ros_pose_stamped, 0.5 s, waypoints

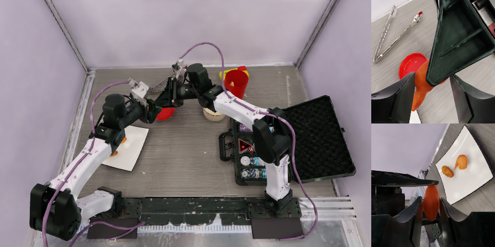R 349 129 238, 15 94 -29, 37 -33 -87, 22. L 338 142 241, 74 -61 -27, -64 -77 -1, 45. Camera -167 5 971, 50 2 -87, 0 -100 -3
right_pose: {position: {x: 0.3485, y: 0.1294, z: 0.2376}, orientation: {x: -0.796, y: -0.112, z: -0.171, w: 0.569}}
right_gripper: {position: 0.0218}
left_pose: {position: {x: 0.3384, y: 0.1415, z: 0.2407}, orientation: {x: 0.749, y: -0.271, z: 0.570, w: 0.202}}
left_gripper: {position: 0.0454}

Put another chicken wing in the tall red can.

right_pose: {position: {x: 0.3545, y: 0.1185, z: 0.2396}, orientation: {x: -0.798, y: -0.104, z: -0.175, w: 0.568}}
right_gripper: {position: 0.0000}
left_pose: {position: {x: 0.3342, y: 0.1456, z: 0.2455}, orientation: {x: 0.749, y: -0.266, z: 0.572, w: 0.202}}
left_gripper: {position: 0.0587}
